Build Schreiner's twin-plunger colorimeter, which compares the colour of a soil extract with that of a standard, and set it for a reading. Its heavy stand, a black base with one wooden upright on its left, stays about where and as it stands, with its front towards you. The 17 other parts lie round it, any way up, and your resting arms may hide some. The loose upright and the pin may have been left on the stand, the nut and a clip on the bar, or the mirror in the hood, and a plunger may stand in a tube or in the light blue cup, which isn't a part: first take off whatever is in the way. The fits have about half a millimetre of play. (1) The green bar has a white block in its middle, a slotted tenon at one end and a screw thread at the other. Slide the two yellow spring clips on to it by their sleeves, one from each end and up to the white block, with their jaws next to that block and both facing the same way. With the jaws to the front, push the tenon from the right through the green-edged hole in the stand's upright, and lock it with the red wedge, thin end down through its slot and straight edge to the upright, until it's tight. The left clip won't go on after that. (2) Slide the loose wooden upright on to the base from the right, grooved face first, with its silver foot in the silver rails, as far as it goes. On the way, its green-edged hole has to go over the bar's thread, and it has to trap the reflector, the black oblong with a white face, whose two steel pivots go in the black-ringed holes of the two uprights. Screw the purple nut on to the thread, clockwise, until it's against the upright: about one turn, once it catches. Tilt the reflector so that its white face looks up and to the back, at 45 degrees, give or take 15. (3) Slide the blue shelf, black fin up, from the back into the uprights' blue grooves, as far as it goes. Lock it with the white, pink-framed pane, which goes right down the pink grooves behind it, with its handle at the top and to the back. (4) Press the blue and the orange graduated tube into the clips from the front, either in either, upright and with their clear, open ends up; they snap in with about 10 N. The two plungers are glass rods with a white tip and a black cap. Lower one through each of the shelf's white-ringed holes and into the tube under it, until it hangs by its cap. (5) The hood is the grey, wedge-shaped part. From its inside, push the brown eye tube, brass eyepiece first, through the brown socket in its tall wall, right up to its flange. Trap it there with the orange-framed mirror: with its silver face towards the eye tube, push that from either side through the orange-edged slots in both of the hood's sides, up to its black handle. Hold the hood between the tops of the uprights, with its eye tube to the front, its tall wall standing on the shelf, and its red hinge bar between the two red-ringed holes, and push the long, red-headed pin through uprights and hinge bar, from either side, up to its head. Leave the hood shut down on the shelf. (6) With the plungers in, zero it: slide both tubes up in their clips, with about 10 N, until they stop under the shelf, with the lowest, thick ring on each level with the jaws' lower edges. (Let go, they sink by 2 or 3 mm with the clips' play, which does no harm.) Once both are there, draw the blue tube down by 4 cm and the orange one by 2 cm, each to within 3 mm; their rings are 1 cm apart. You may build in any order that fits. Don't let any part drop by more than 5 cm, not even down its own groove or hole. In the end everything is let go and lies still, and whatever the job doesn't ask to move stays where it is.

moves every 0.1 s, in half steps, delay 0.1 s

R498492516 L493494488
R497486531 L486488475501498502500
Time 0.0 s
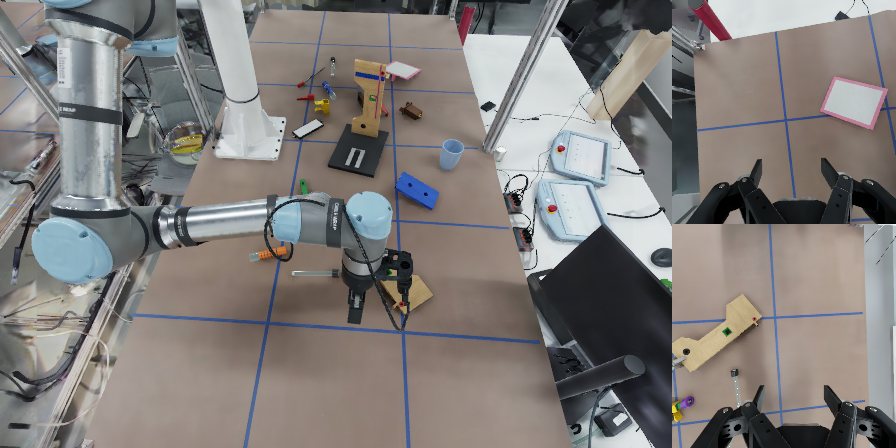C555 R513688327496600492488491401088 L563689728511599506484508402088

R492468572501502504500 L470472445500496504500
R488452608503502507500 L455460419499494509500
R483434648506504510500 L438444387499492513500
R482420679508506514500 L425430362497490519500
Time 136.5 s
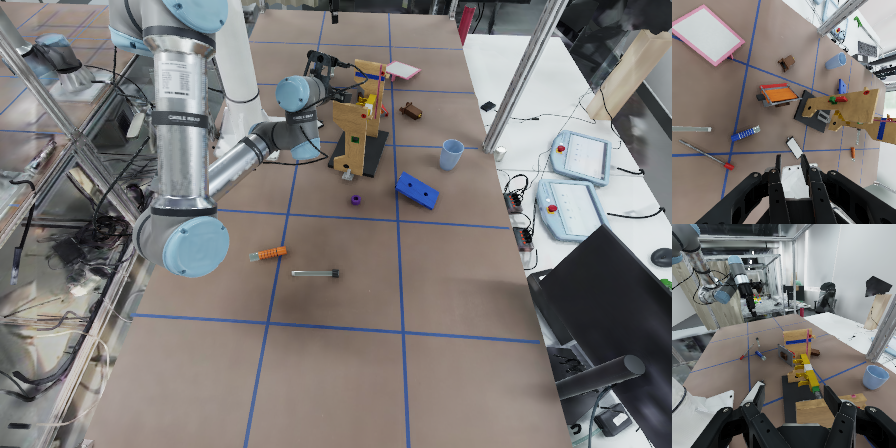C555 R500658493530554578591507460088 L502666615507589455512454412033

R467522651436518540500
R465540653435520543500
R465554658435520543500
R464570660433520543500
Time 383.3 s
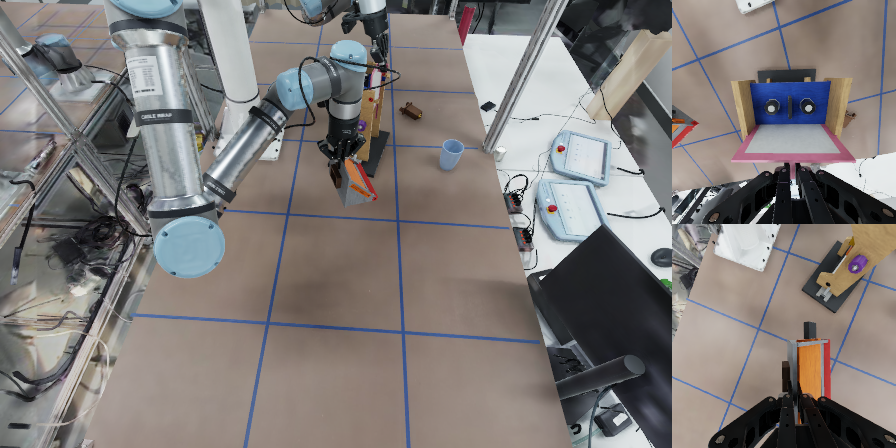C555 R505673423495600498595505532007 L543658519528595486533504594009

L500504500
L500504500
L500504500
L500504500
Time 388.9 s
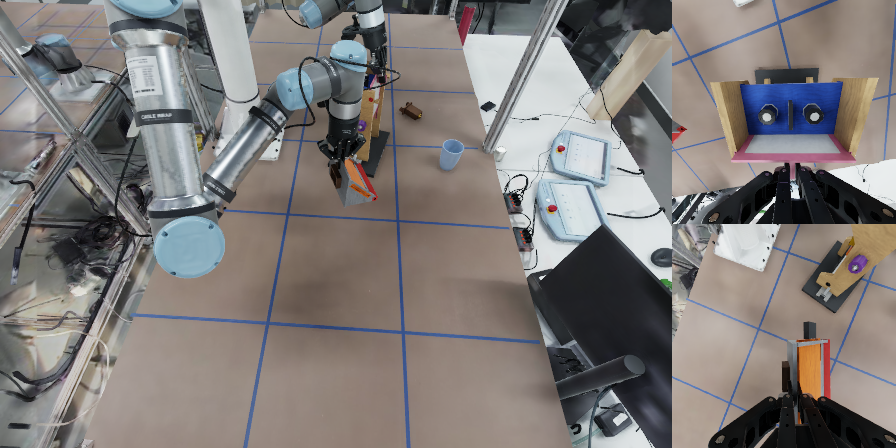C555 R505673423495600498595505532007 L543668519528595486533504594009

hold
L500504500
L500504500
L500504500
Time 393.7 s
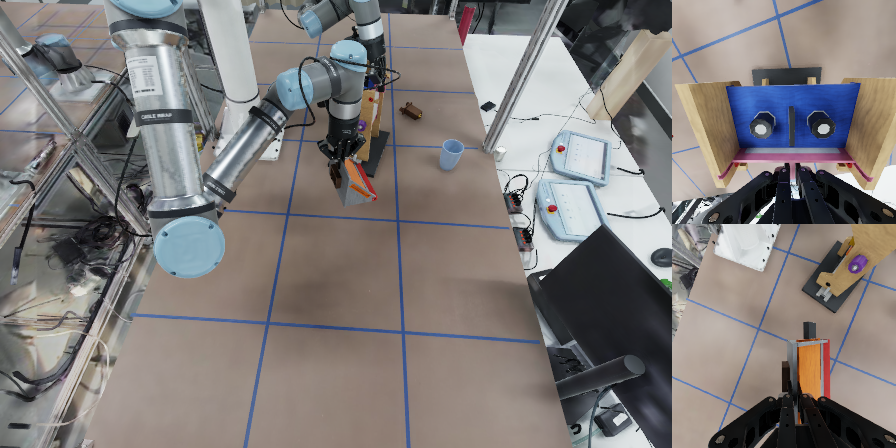C555 R505673423495600498595505532007 L543677519528595486533504594009

hold
L500502500
L500502500
L500504500
L500504500
L500504500
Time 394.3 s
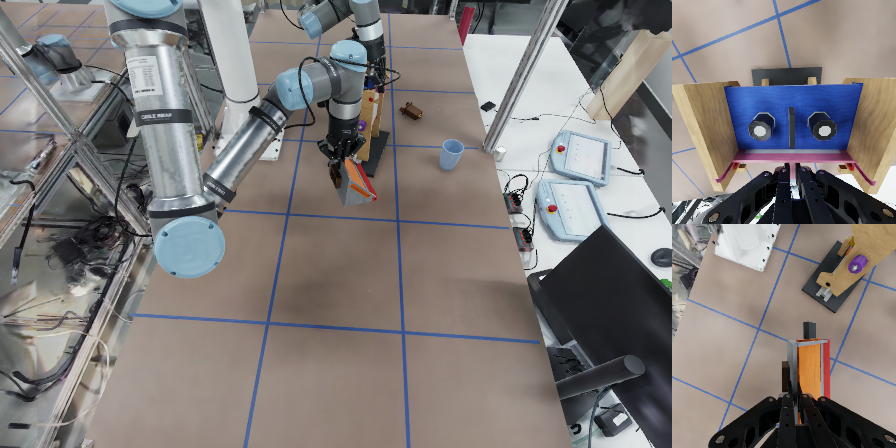C555 R505673423495600498595505532007 L543678519528595486533504594009

L500504500
L500504500
L500504500
L500504500
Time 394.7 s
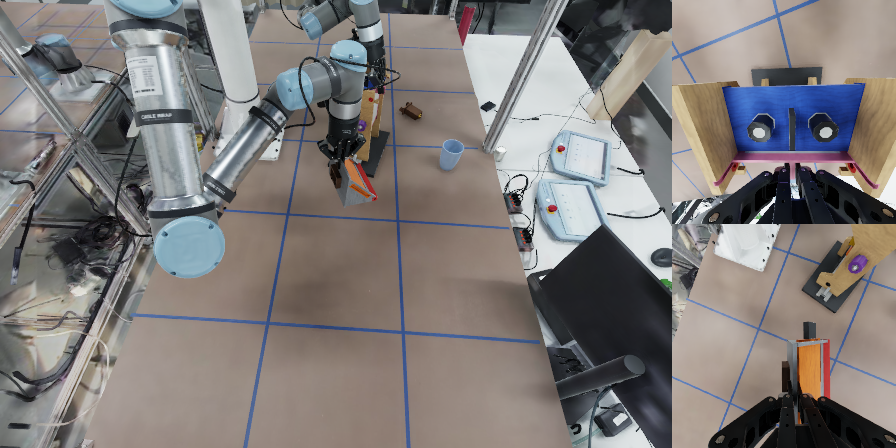C555 R505673423495600498595505532007 L543678519528595486533504594009

L500504500
L500504500
L500504500
L500504500
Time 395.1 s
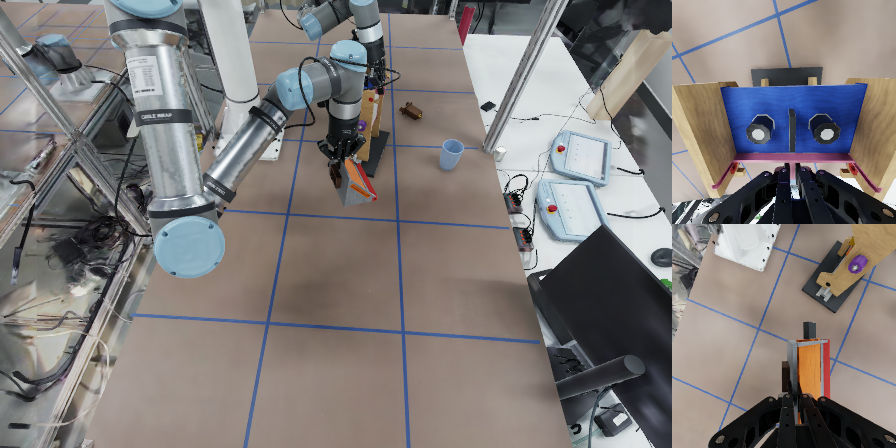C555 R505673423495600498595505532007 L543679519528595486533504594009

L500504500
L500504500
L500500500
L500500500
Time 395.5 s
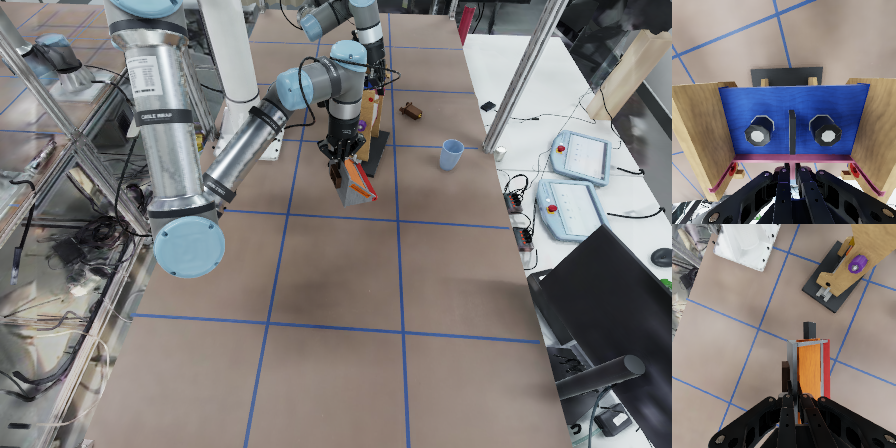C555 R505673423495600498595505532007 L543680519528595486533504594009

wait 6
L500502500
L500504500
L500508500
L500510500
L500512500
L500514500
L500510500
L500508500
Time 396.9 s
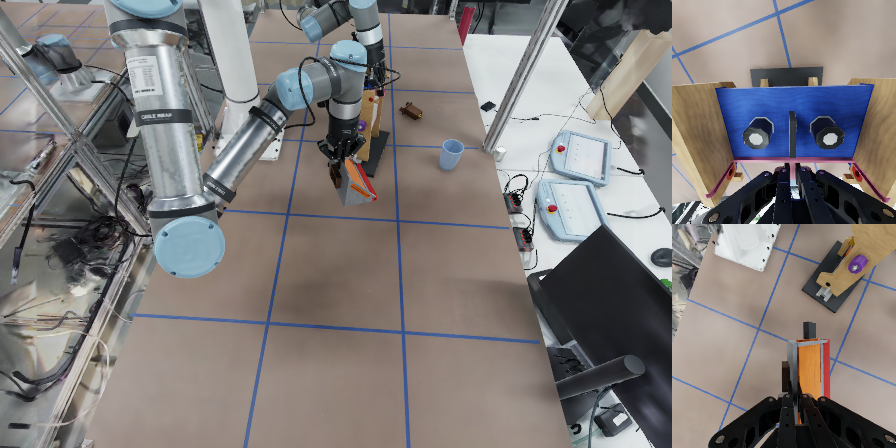C555 R505673423495600498595505532007 L543681519528595486533504594009

L500506500
L500504500
hold
hold
L500502500500500500522
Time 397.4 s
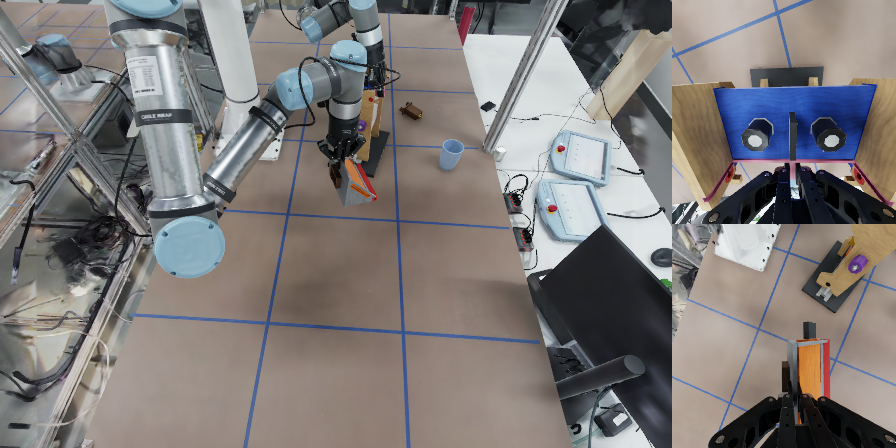C555 R505673423495600498595505532007 L543682519528595486533504594009

L500502500500500500522
L500502500500500500522
L500502500500500500522
L500500500500500500513
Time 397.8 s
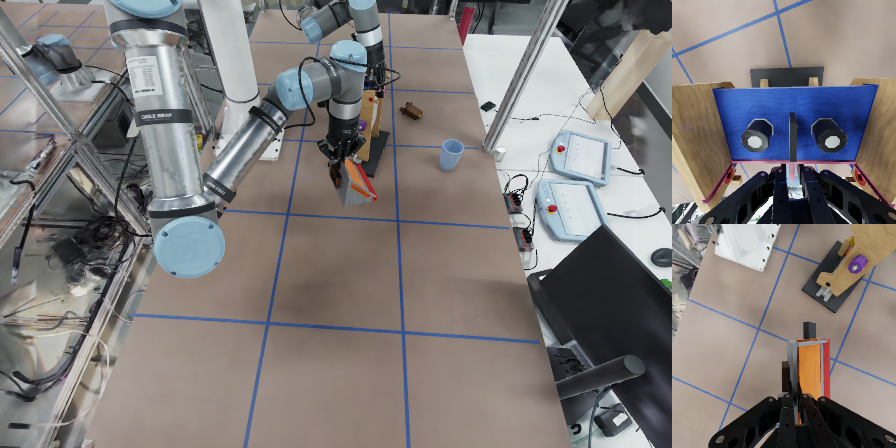C555 R505673423495600498595505532007 L543682519528595486533504594025

hold
hold
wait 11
R501500514501498497493 L496484501500500500515
R501500530504494494493 L493468505500500500515
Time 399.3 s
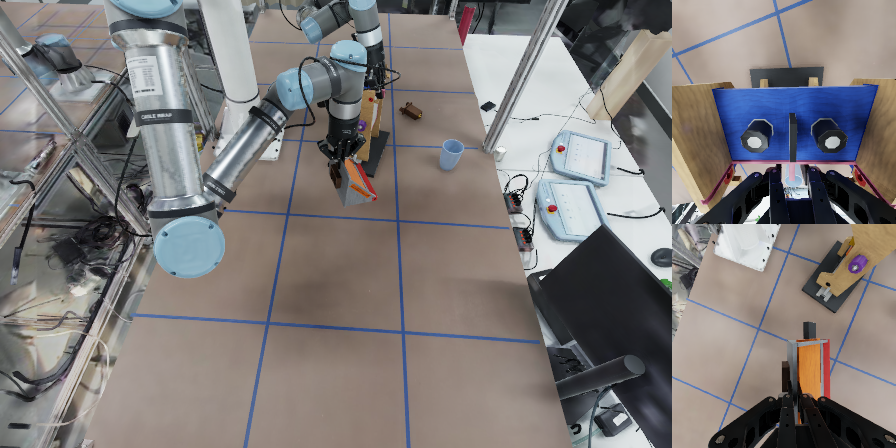C555 R505673423495600498595505532007 L543682519528595486533504594031

R501500558509480486493 L486444508500502500515
R502500581516468474493 L480422510500502500515
R501500596521454466493 L476412505502524499500
R501500607526444457493 L472410500506544498500
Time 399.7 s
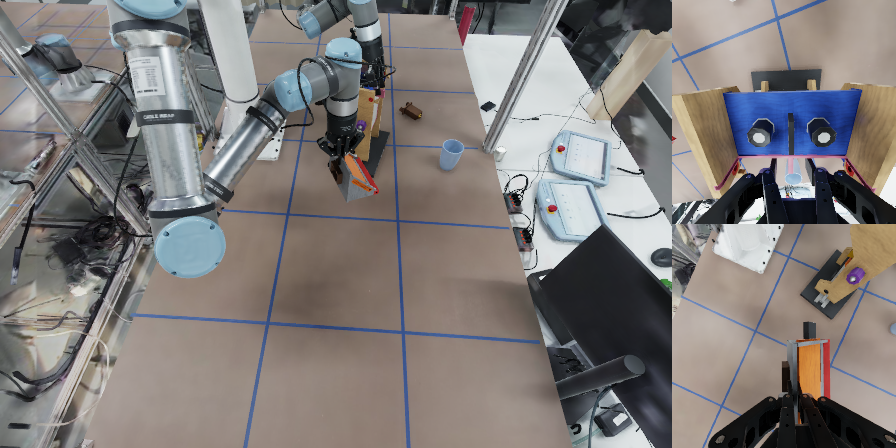C555 R505673428500600501592499538007 L541677520528595486534504594046

R501498607526446457493 L465414488507572495500
R500498603525450460493 L461420477510594494500
R499496591520462469493 L456428465509610490500
R498496576515472477493 L454434460510620487500
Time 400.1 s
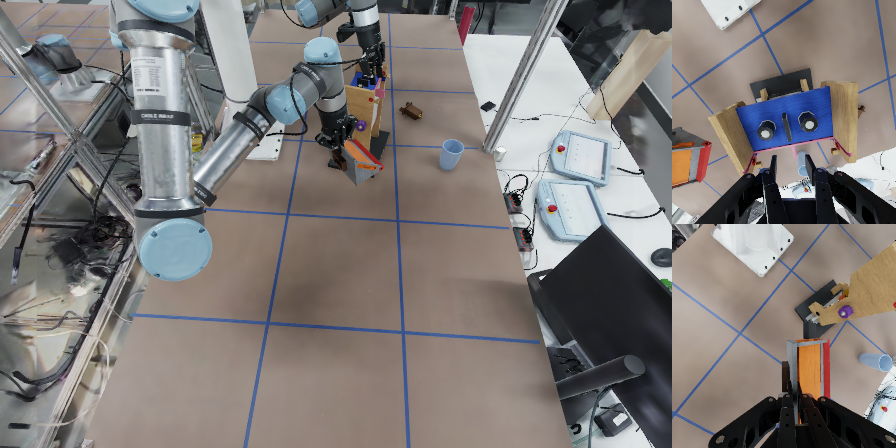C555 R506673441516598513580480556007 L537667519525595482557501582046

R499498552509482486493 L453442456509626486500
R498498533505490491493 L454448454507630484500
R499498520502496495493 L453454452505630481500
R499498509 L453460452503632480500
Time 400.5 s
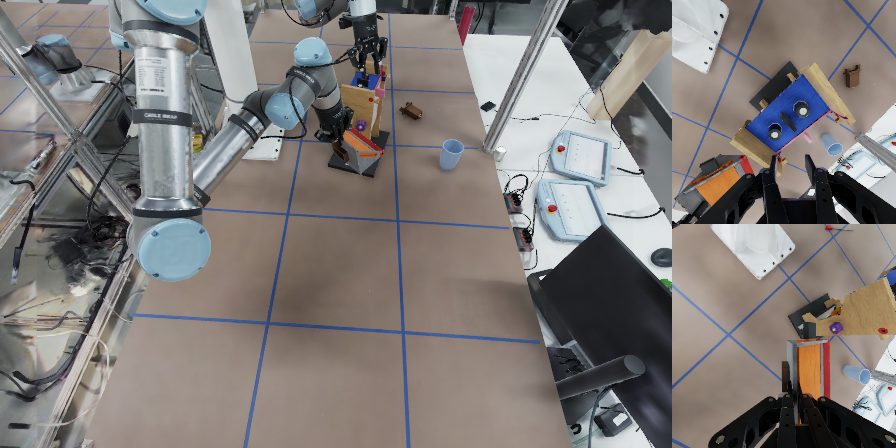C555 R506673448521596519573471562007 L531661514518595475590494543046

R500498504 L455464451501632476500
L455468451499632475500
L456474453495632472500
L456478453495632470500
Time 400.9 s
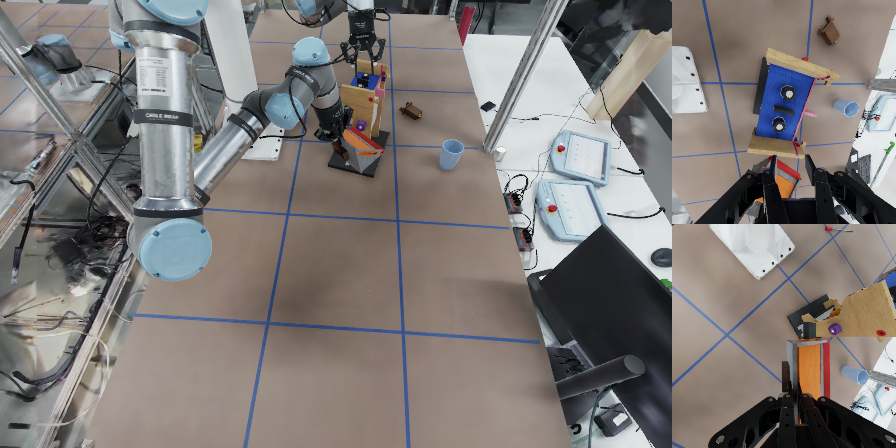C555 R506673449522596520572470562007 L526657508511594468598485490046

L455480455491632467500
L455484455491630465500
L455488455487630462500
L453490456485630461500
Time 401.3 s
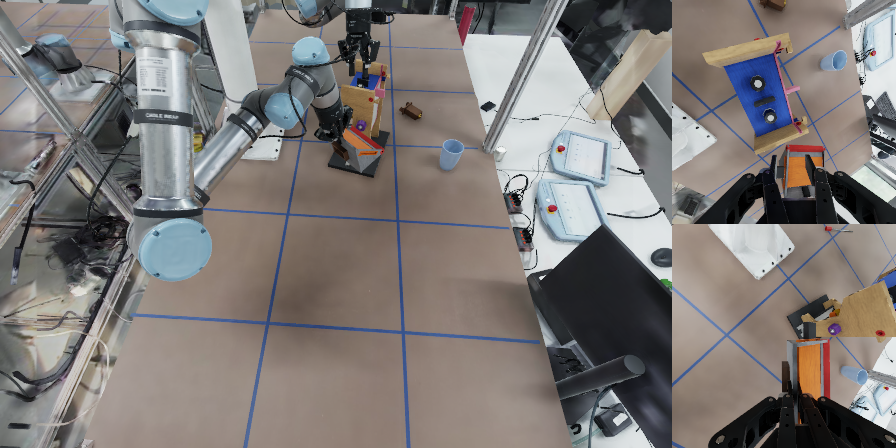C555 R506673449522595520572470562007 L520654503503592461576473441046

L450496455482630460500
L450500455481628458500
L450506455479628457500
L450510455476626456500
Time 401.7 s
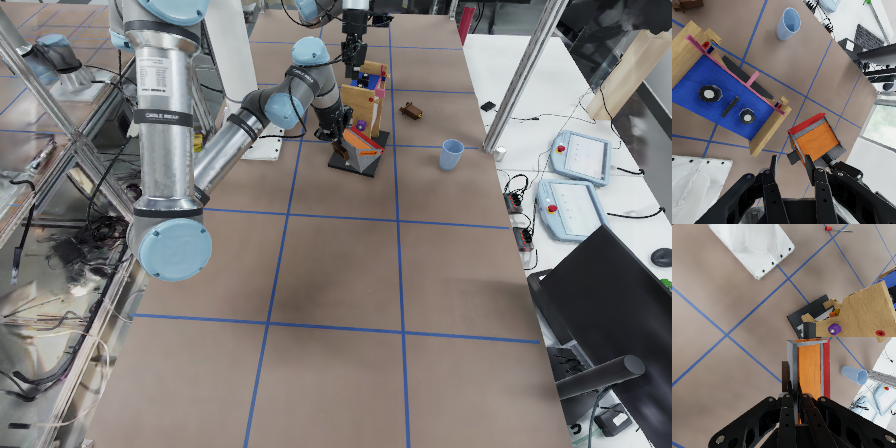C555 R506673449522595520572470562007 L515654498496589455529459414046

L449518453474624454500
L449524453473622453500
L454534454472612455500
L458542454473602459500
